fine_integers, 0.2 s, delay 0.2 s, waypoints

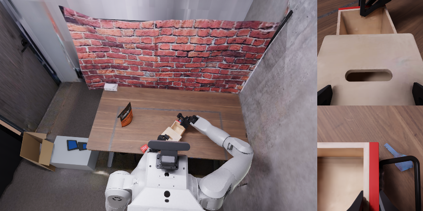R 625 -144 94, 26 42 -87, 85 -52 0, 15. L 453 -28 123, 68 -55 -48, -63 -78 -2, 90. Camera -108 34 1555, 53 2 -85, 6 -100 1
62515,-14422,9426,-24554,-13805,-6481,1520,45259,-2822,12341,23105,-8312,13715,8951

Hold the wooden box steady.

61148,-13758,9413,-24622,-13700,-6452,0,44444,-2123,10441,23531,-8338,13172,8935
